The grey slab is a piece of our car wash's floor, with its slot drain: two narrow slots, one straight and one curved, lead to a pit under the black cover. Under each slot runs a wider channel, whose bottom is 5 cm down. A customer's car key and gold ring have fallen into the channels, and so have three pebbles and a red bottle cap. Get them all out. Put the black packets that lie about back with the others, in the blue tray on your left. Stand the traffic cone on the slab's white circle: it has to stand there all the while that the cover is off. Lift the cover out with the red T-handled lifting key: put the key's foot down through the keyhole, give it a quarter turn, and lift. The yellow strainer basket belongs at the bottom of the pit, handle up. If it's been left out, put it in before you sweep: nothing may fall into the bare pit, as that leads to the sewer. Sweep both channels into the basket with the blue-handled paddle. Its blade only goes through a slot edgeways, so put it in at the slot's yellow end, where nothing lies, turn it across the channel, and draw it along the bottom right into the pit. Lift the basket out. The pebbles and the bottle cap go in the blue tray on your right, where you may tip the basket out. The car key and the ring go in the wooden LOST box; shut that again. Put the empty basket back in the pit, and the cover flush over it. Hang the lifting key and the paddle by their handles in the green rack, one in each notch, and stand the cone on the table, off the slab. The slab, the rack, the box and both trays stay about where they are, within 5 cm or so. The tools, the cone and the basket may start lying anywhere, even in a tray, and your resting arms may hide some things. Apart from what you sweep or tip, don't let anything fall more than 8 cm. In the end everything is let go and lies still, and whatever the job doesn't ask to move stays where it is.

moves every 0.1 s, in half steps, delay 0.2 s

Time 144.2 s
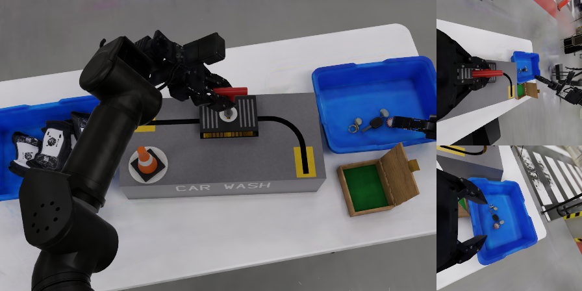C569 R614754362479587545596526495088e642649267 L508725363564577503502502400021e451664278

R501508518497496479500 L502494502
R489506521499494484500
R491506517498496488500
R498504510500498490500
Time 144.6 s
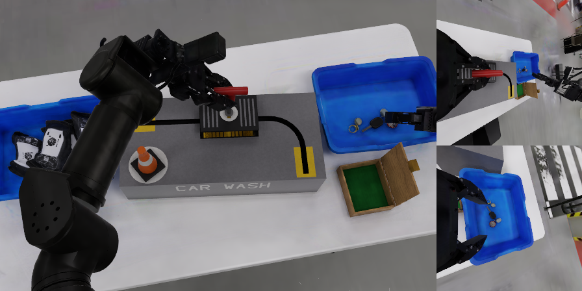C569 R612756367490590543599511499088e636649274 L509725364564576503502503400021e451663278

R494502511500498490500
R496504512498496488500
R492504515498494488500
R498502512499498492500
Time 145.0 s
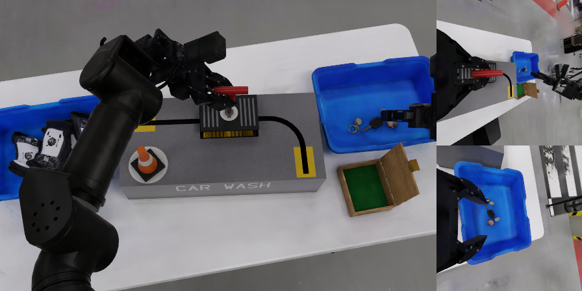C569 R612757369497591541600503501088e633649277 L509725364564576503502503400021e451663278

R497500506
hold
hold
hold
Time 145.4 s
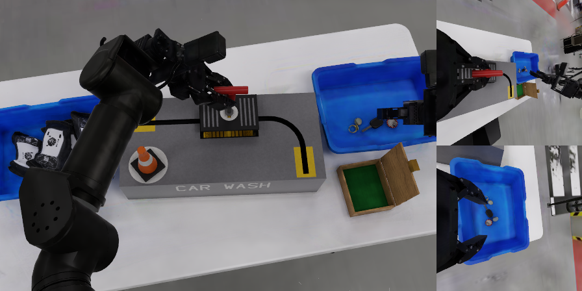C569 R612757370500591541600499502088e631649280 L509725364564576503502503400021e451663278

R496502501500510500460
R494506501502520500460
R488510502504528501460
R484514500502532498469
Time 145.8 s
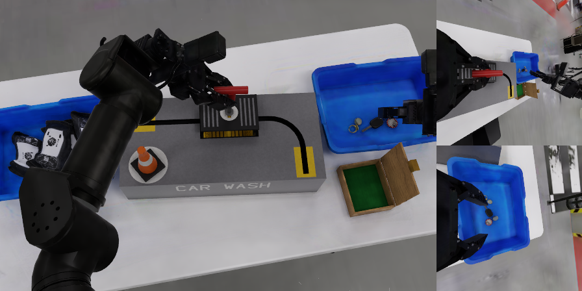C569 R613757371503591541600499496072e631650280 L509725364564576503502503400021e451663278

R482514499502534498481
R480514501504534501490
R484516500504534501500
R484516500502534500500
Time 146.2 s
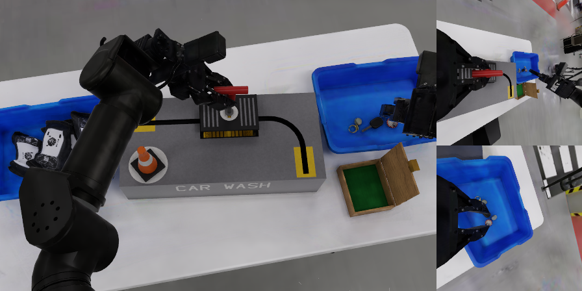C569 R611759371515590541596498471034e629653281 L509725364564576503502503400021e451663278

R482516499502536498500
R484514501504536499500
R482516499504534501500
R486516500504536499500
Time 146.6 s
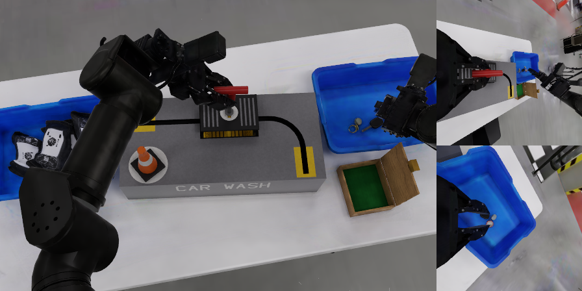C569 R609762372527588538584497446033e625657283 L509725364564576503502503400021e451663278

R488516502504536499500
R488518502502536500500
R493522503502534498500
R495526505504532499500
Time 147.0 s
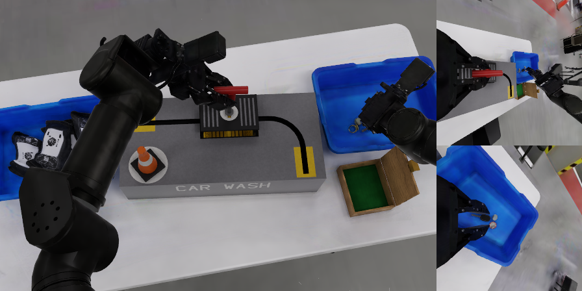C569 R607765372537587532567499426033e617663287 L509725364564576503502503400021e451663278

R501532504502520500500
R507530505500508500500
R512526504
R506516501
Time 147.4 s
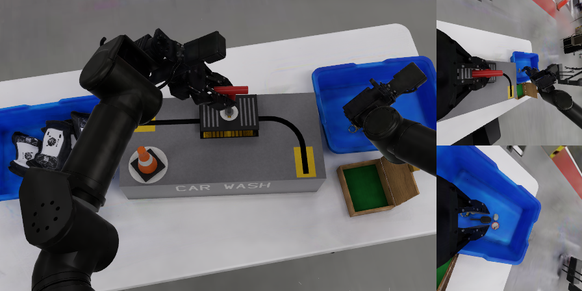C569 R606770373543587526553500415033e608668290 L509725364564576503502503400021e451663278

R502514500
R500516502
R498516500
R500516498
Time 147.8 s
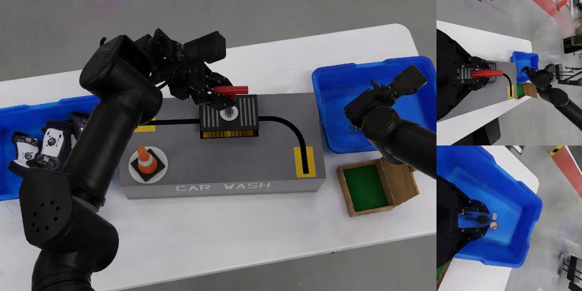C569 R607773373543586526552499415033e606671290 L509725364564576503502503400021e451663278

R500516498
R498516498
R498510500500500500468
R498506498500500500468
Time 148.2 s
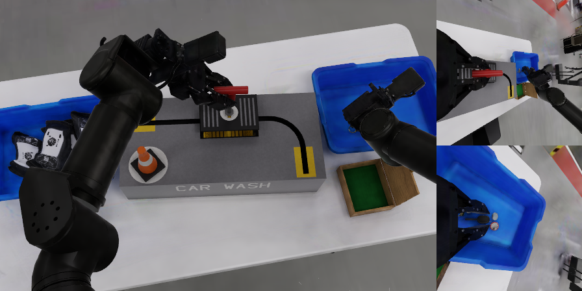C569 R607776374543586526552500415033e604672290 L509725364564576503502503400021e451663278

R501508492498500500476
R501508494498500500476
R501508494498500500476
R501508492
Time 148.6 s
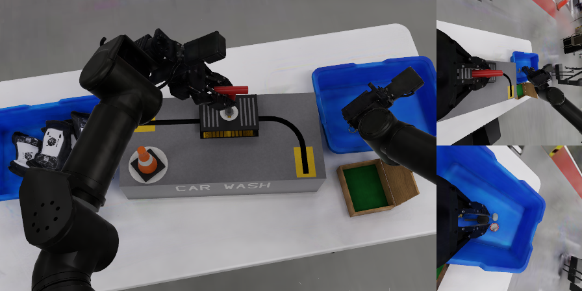C569 R607776374543586527552500415025e603673290 L509725364564576503502503400021e451663278

R501508492
R501508492
R501508492
R501508492
R501508492
R501508492
R501508492
R501508492 L501504496
R501508492 L499510492
R501508492 L498512490
